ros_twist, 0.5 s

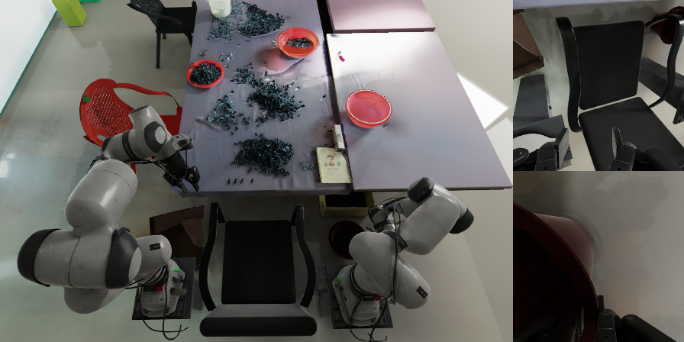R 228 -587 141, -13 37 -92, -52 -82 -25, 16. L 282 265 771, -38 -35 -86, 0 -93 37, 52. Camera -169 -19 1756, 48 3 -88, 4 -100 -1

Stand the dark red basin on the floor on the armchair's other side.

right_twist: {linear: {x: 0.000, y: -0.001, z: -0.003}, angular: {x: 0.00, y: 0.00, z: 0.00}}
right_gripper: {position: 0.000}
left_twist: {linear: {x: 0.000, y: 0.000, z: 0.000}, angular: {x: 0.00, y: 0.00, z: 0.00}}
left_gripper: {position: 0.052}
